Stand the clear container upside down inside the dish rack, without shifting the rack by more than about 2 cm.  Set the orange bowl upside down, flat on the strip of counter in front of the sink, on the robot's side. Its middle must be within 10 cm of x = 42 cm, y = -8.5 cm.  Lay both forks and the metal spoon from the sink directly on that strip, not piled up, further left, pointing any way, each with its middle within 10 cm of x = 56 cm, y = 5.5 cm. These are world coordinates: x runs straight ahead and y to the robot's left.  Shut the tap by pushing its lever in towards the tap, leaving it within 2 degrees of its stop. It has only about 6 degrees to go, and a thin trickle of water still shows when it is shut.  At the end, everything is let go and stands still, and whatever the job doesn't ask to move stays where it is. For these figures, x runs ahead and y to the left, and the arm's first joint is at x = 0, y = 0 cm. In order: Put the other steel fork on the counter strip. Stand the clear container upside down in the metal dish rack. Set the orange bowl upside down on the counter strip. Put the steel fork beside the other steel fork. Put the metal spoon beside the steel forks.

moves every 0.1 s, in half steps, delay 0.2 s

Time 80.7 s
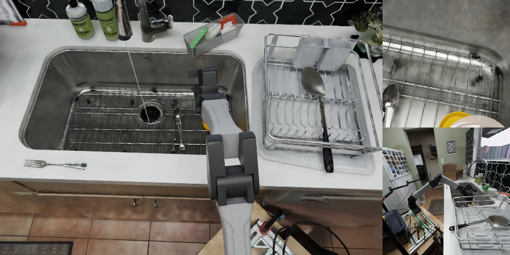C563 R516707374494578562598494517008

R482350425538538498500
R487362417540542498500
R491394414538540498500
R493422414536538498500
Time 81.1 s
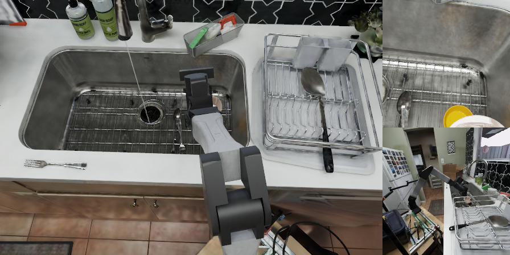C563 R511684360503565576600491503008

R499446422530536498500
R501462418528536498500
R499464416530536498500
R499466420530534498500
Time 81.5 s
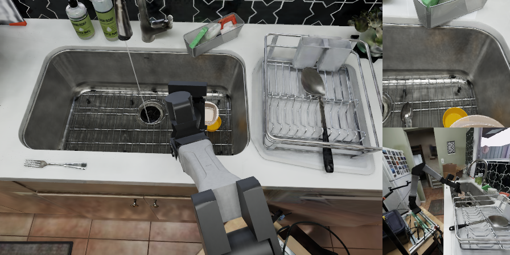C563 R506674347515550585599491488008

R497466418532534500500
R499468414534534500500
R501472416532534500500
R503476414532534500500
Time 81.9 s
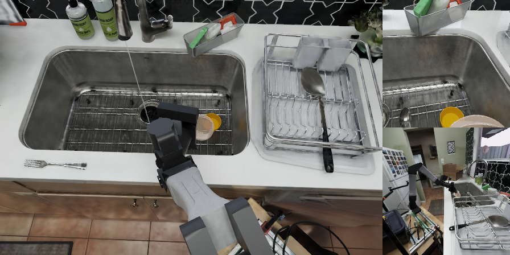C563 R502671335525537589597492476008

R505478410532536500500
R509482417528534500500
R512502437524530501500
R519520455520526501500
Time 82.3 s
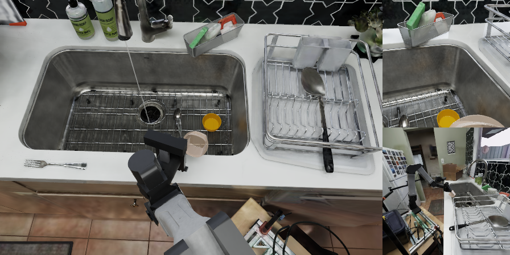C563 R498671324534524591594495466008

R522530467508520498500
R520552467498514492500
R512544473500510496500
R507542476500506498500
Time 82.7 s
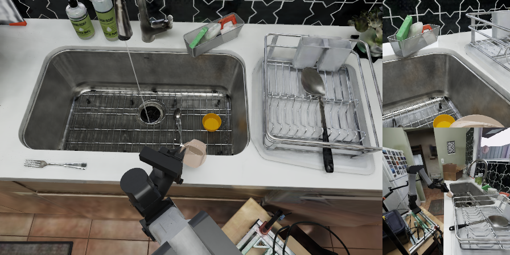C563 R498672317543514589590501457008

R504536472500506498500
R502528474
R502524472
R504526472
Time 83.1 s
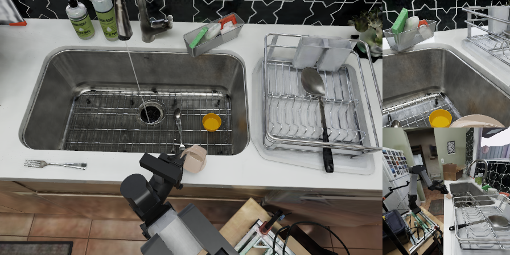C563 R497676315544514589590501456009

R504530472
R504532474
R504534474
R509532477
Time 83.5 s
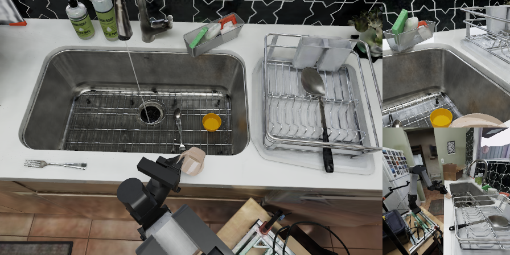C563 R496677314545513588589502455009

R509528479
R511526483
R511526483494500496500
R511526483494500496500
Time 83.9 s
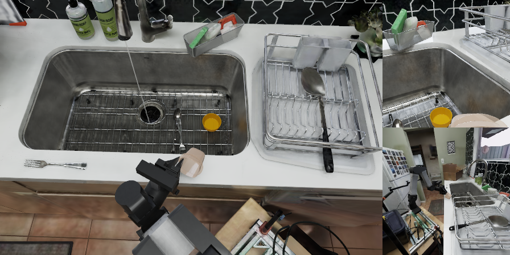C563 R496678313545512588589502454009

R509526483494500496500
R507522488
R504512492
R504506496
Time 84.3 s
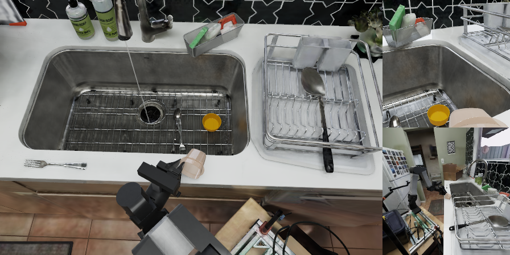C563 R496680311546513588589501454009

hold
hold
R500502498500500500514
R502502498500500500513
R498496502502500500508
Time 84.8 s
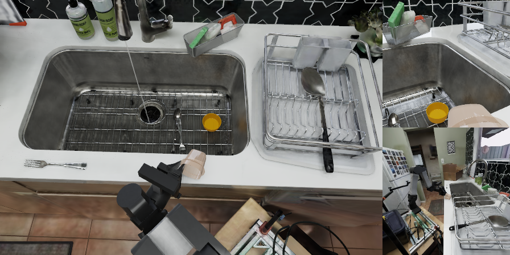C563 R497681311546514588589501454009

R494488506
R492486506
R494490504
R494490504
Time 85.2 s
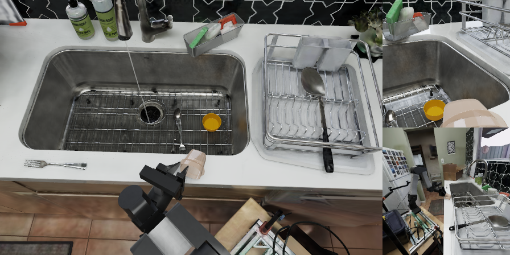C563 R498683310546514588589499454023

R496490504
R496492504
R496492504
R496492504
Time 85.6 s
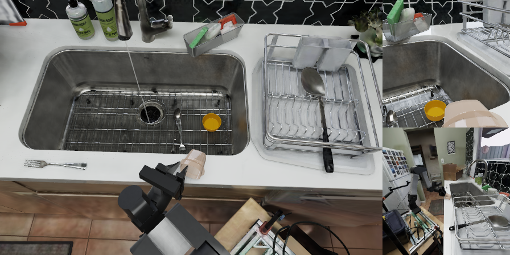C563 R497682310546514588589499454023

R498494504
R498494502
hold
hold
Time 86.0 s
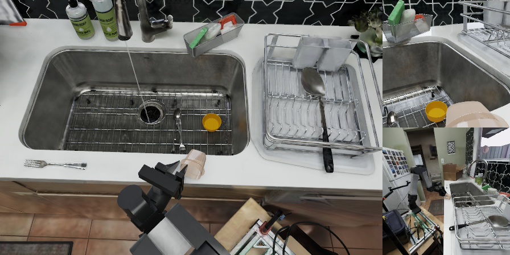C563 R497682310545514588589499454023

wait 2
R498498496
R496498492
R489496481
R484492469
R474482469497500510506
R468470474495500516506
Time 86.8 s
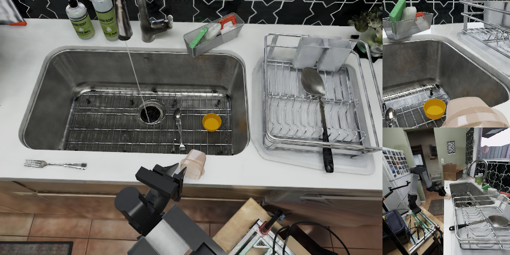C563 R496683308545514588589495455023

R470458502492500533517
R471454526487498545513
R484458527477498549518
R493466520471500550510
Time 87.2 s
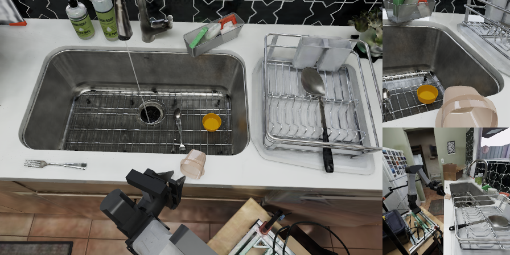C563 R494681302546522586589484457035

R500470500467502548517
R501472486465504548510
R501472480463506546516
R497474484463508546509
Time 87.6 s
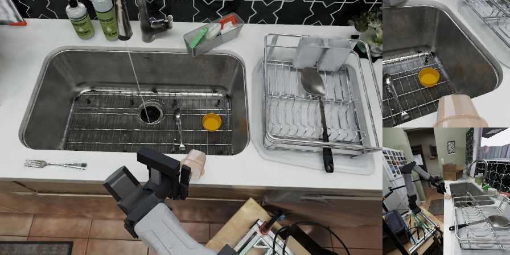C563 R497673303543546577590488457061

R492482492462508542506
R490490497460506538500
R486500505458504532500
R487512511452500529500
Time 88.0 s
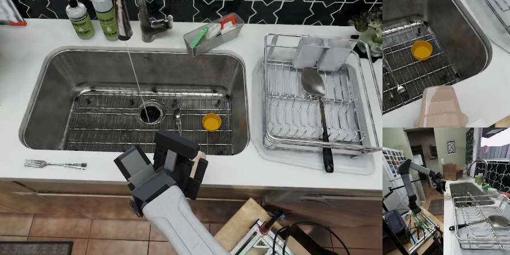C563 R500667300539568562588491454074

R489526513447498525500
R490528509447496525500
R490524509450496529500
R493518510452498531500
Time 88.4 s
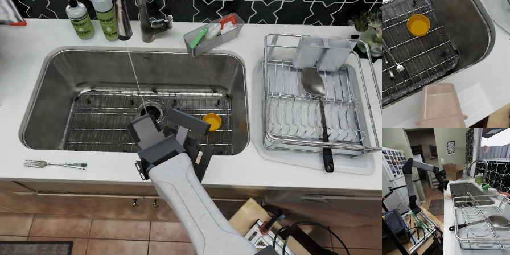C563 R501665303534582546588491453074

R495516510452500535500
R496514508454500537500
R496510508456502539500
R494508506460502538500
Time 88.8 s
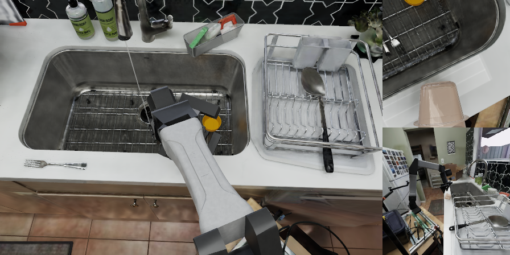C563 R502666306523595520588489454074

R490510507472502532500
R492508504474502532500
R494504500472502532500
R498506506476504529500
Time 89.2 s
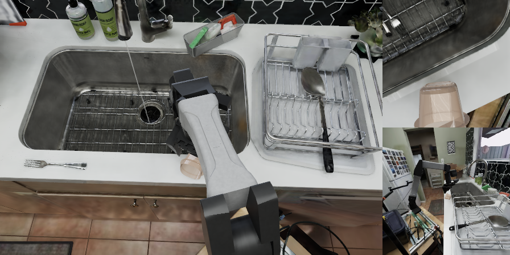C563 R504665308509600503588493453074

R498508506480506527500
R496508502485504523500
R496508500487504519500
R496508500489502513500
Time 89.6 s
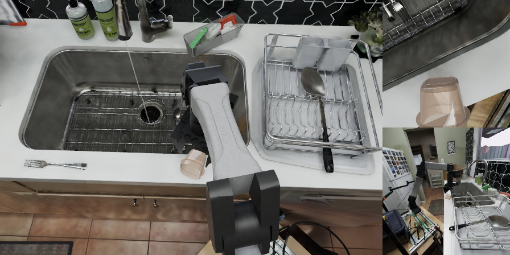C563 R505664309498600493588498452074

R496512500491502511500
R498514498492502508500
R500514498492502506500
R502514498492502504500
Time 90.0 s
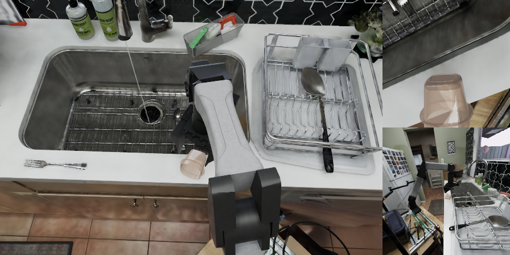C563 R504663309494599491588501452074

R502514498494502504500
R500508498
hold
hold
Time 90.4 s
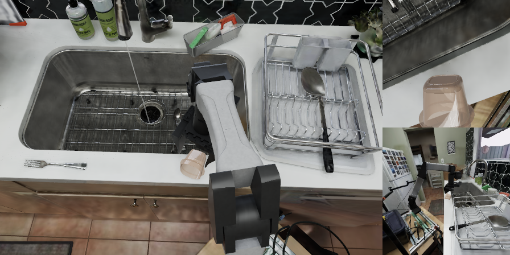C563 R504665309492599489587502451074

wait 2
R502506498
R504510500496500500500
R504524500490498503500
R504536504486498505500
R502548508484496507500
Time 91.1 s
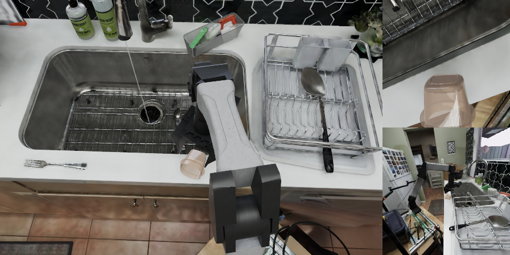C563 R504665309490599488587502451074

R501542512486496509500
R501534514490494509500
R499522514494496508500
R499516512496496506500
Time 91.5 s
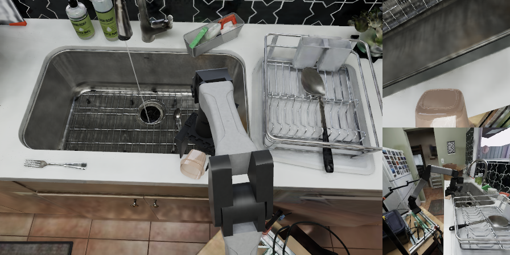C563 R505674310488597478588500452074

R499512510496496506500
R499514510496496506500
R501516510496498504500
R501512510
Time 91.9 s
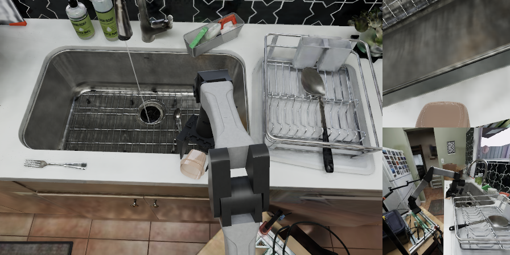C563 R505678311485595473589501454074

R501510510498498504500
R501508510498498504500
R500508508
R500506506
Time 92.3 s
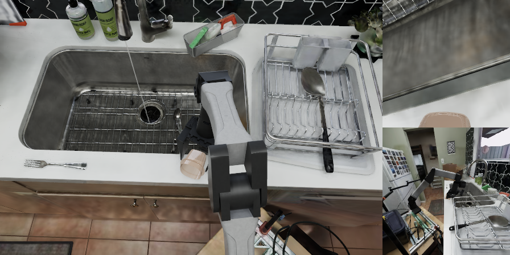C563 R505680311484594471589501455074

R500500506
R500500506500500500495
R500500506500500500495
R500500508502500500490
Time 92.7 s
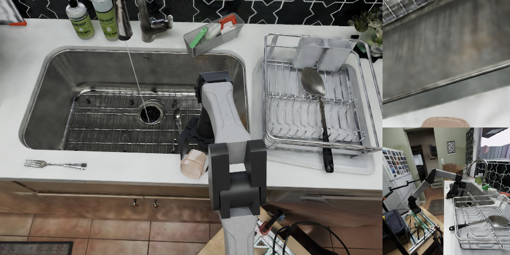C563 R505681311483594469589502455073

R500500506502500500490
R500498504500500500490
R500498502500500500490
R500500500500500500495
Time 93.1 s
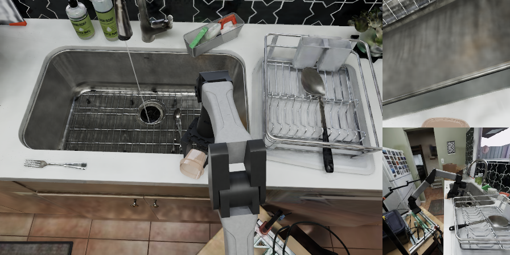C563 R505681312483594470589502455055

R500502500500500500490
R500500500500500500495
R500500500500500500495
R500500500500500500495
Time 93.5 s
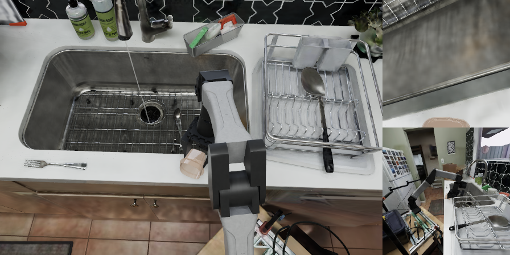C563 R505681312483594470589502455053

R500500500500500500505
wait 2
R500496500
R498492500504500498500
R498478500508500496500
R498464498512500493500
R500434502523498489500
R506404506533498484500
R514384527547496481500
R521382543553492481500
